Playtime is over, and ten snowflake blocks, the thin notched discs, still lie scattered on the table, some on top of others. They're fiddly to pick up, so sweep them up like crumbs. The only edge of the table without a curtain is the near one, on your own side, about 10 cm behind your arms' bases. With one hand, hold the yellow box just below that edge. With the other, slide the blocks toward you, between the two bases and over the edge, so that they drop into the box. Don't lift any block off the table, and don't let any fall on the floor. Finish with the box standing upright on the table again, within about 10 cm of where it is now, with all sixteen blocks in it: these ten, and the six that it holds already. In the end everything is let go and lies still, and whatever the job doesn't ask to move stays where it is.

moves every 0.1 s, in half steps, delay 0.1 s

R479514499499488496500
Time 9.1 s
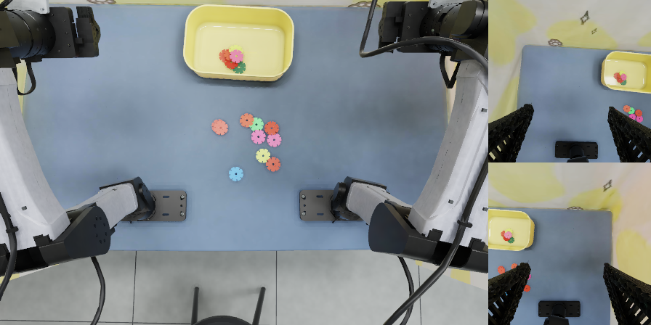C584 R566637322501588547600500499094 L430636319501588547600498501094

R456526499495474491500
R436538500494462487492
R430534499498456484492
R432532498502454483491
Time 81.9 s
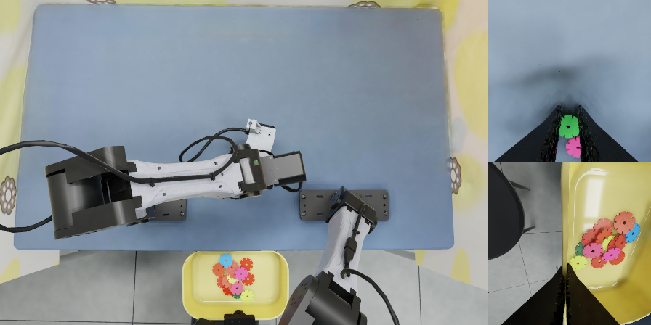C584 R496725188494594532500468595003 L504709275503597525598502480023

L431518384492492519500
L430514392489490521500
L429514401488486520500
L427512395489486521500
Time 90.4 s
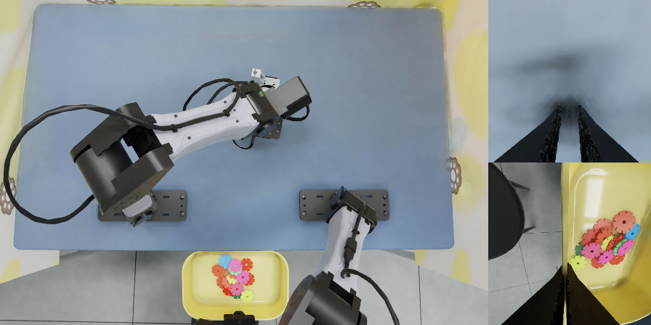C584 R495724187493595532500468595003 L507708299501598518599501485023

R504402466490500497498 L484378502512494499500
R515392490493502495498 L468380502511492501500
R516378495489502496498 L456398499511492507500
R511370491486502498498 L445418498507492512500
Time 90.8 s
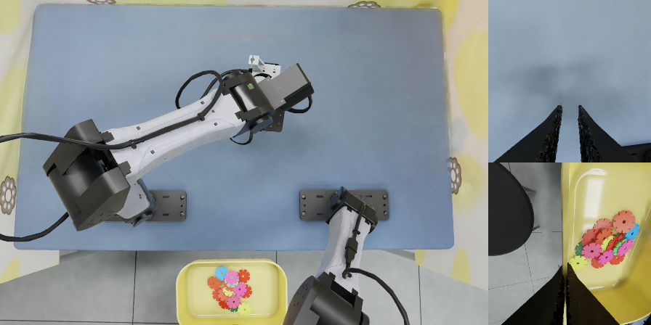C584 R494714182493595530499470595003 L507690300508597523599496486023

R508372491483502498498 L439428500507492512500
R508382504485502497498 L431430506509492511500
R511390517485502497498 L423432515509492508500
R510410548488502497498 L414442520511492507500
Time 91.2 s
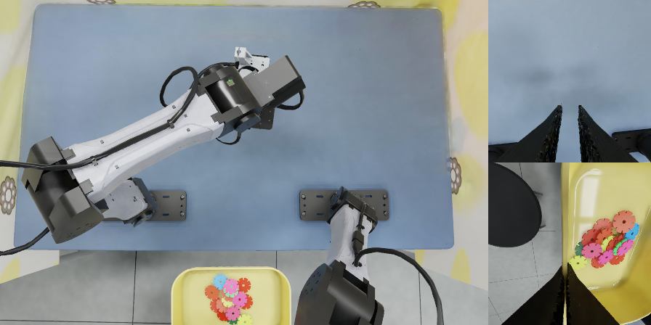C584 R495699181493597524500476597003 L500678300506596526599497489023

R506428569490502497498 L412450524512496508500
R507454586493500498498 L409460524512498508500
R511476591 L408470522510500510500
R508486588 L405478522509502511500
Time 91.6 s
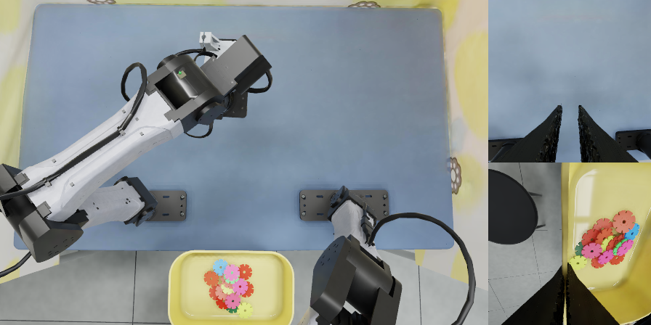C584 R495689192494597522502478598003 L488669303507595532600495494023

R502488580493498501498 L405484519506502513500
R496486575489498506498 L410486518506504513500
R491486573489498509498 L414486517504504512500
R489488573489496509498 L416486516505506509500
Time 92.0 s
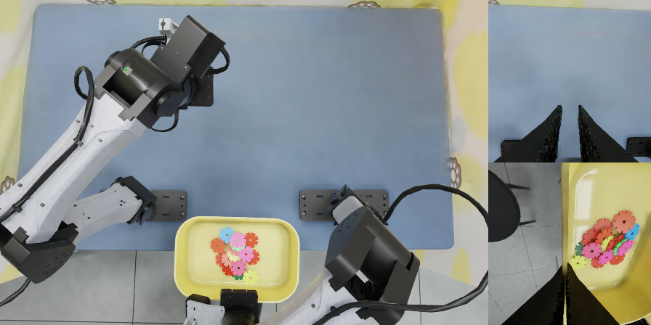C584 R497689208498597524503476597003 L474663308504593537600497498023

R486490572489496509498 L417486515503506508500
R486490575492496509498 L423486512501508504500
R486490575492494509498 L429486513500510503500
R486492575493494511498 L433484515501512502500
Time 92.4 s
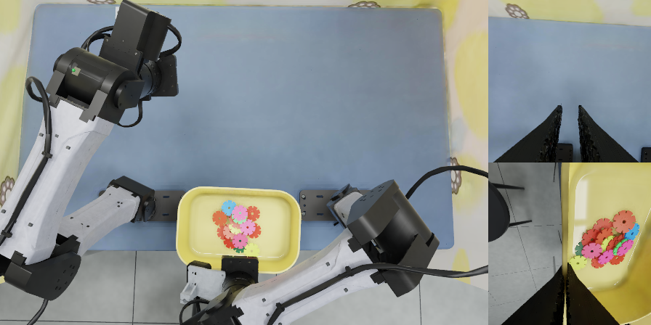C584 R497689222499598522505478597003 L458659311499591541600500503023

R485492578493494511498 L435476518504512499500
R485492578494492512498 L438468521509512498500
R482492578494492512498 L439462526510512497500
R482492578497492512498 L440462527510512497500
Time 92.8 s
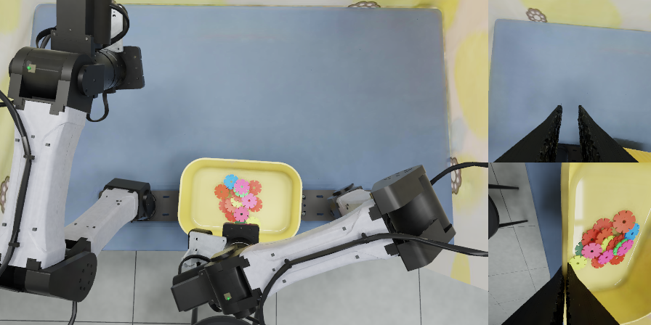C584 R498688236500598521506480598003 L445657314497591541600500506023

R481494579497492512498 L440462527510514497500
R482494580497490512498 L447468529509514498500
R482494583498490514498 L451476531506514498500
R479492583498490514498 L474488525503514498500
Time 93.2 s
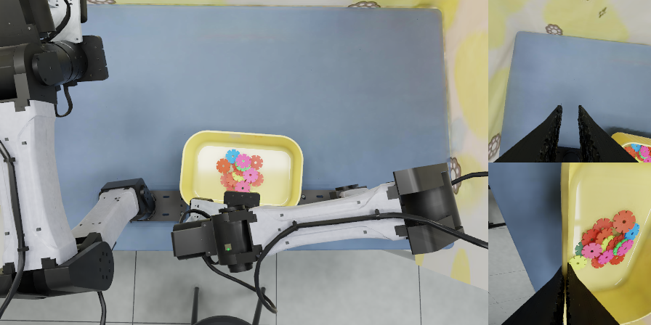C584 R498688250501598519507481598003 L432651316497589546600500507023

R478492581498490514498 L493494521502514496500
R476492583498490514498 L510498515502514496500
R476494583500490516498 L510498515502510496500
R475494581500488516498 L507498515502508496500
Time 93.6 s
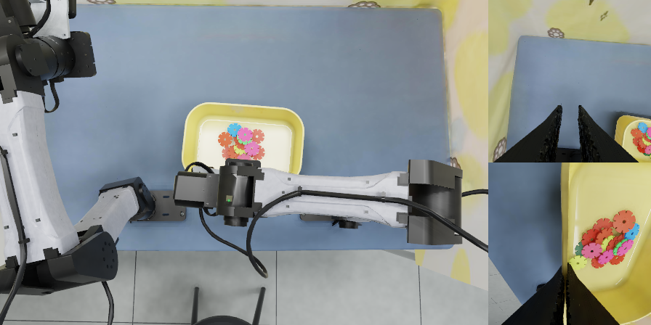C584 R499688265501598519509481598003 L429650317498588547600500504023

R473494582500488516498 L504498515502506496500
R471494582500488516498 L504498515502506496500
R467494584500490516498 L504498515502504496500
R461492587500490516498 L504498515
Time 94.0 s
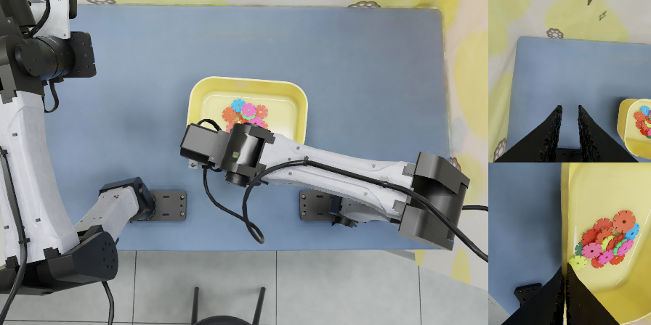C584 R501689278502598518509482598003 L430650317499588547600500503023

R454488593501490520498 L504498515
R449484597502490522498 L504498515
R450484598503490520498 L504498515
R453486598505490519498 L504498515
